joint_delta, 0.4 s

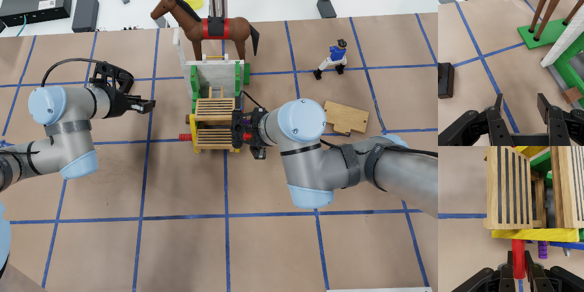R joints 103 -74 124 -165 -82 285, 515 -77 81, 35 23 -91, 94 -4 35, 18. L joints -80 -114 -121 -5 62 26, 639 227 92, 51 -38 -77, -45 -88 14, 49. Camera 175 -20 791, 40 4 -91, -2 -100 -5

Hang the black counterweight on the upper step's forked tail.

R500500500500500500482 L468458661297642172501
